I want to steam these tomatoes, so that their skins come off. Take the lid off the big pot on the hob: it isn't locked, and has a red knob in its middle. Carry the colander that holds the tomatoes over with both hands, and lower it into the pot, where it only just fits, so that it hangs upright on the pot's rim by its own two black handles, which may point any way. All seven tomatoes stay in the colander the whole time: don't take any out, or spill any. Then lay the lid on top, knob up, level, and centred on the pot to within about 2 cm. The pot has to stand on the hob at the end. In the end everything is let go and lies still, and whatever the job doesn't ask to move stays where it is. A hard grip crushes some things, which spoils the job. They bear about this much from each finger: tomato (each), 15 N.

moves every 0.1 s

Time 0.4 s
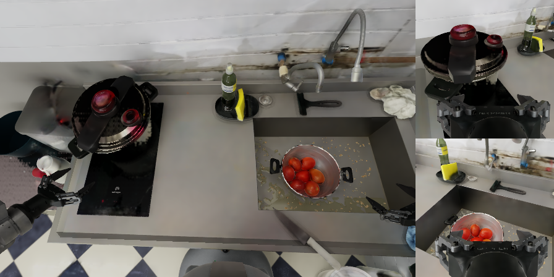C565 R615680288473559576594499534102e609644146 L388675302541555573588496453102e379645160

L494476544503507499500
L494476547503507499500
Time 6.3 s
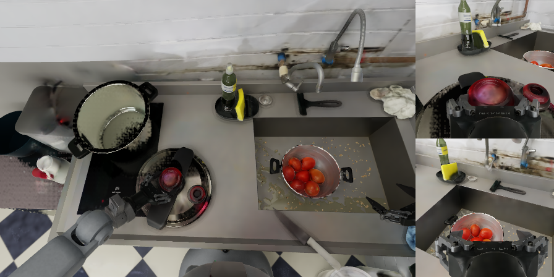C565 R615680288473559576594499534102e609644146 L454710307566545560568498427080e360633192

L502499502502501499523
L502496502502501499523
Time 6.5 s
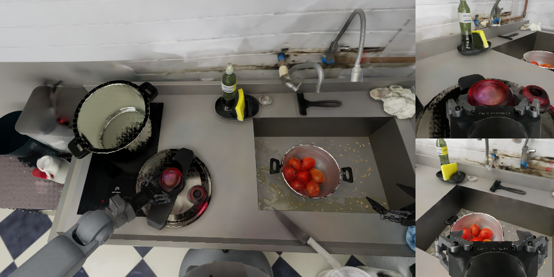C565 R615680288473559576594499534102e609644146 L455709308567544560568498426089e360633192

L502496502501500499520
L501500500500500500507
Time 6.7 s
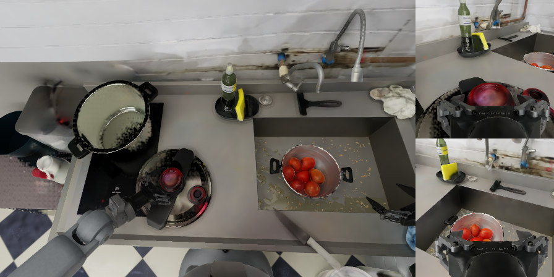C565 R615680288473559576594499534102e609644146 L455709308567543561568498426101e360633192

hold
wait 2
R502504502500499500500 L500489499
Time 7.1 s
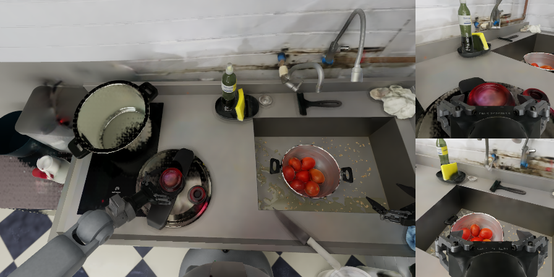C565 R615680288473559576594499534102e609644146 L455708308567543561568498426102e360633192

R503508503500498500500 L499479498
R506516506499495500500e516484511 L507470500500501501500
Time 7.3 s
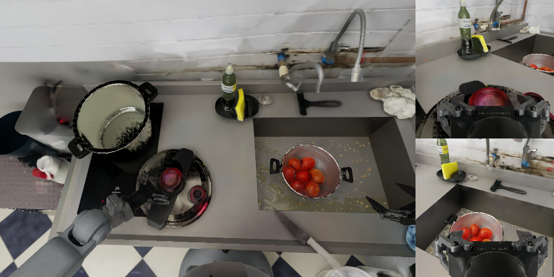C565 R615681289471558576593499536102e611643148 L455704307567544560568498426102e361633189

R508522509499493500500e522481517 L516468501498502503500
R512528510498493500500 L538479505497505506500
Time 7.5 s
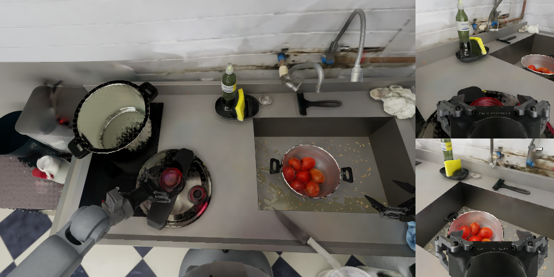C565 R616684290469559575592498540102e615640150 L457699308566546559567498426102e361634188

R512530510498492500500 L555493509496507509500
R512529511498492500500 L564502508495508510500
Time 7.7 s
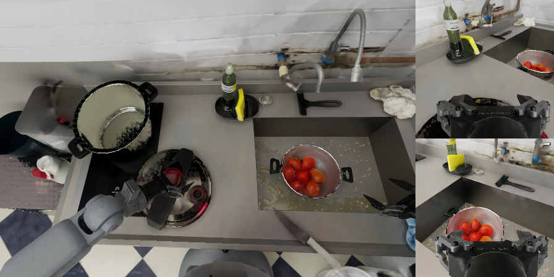C565 R619692293463560571588499547102e621638156 L471698311565554553563500423102e358632210

R513528511498493500500 L564506508494508510500
R513527511499493500500 L564508509494509510500
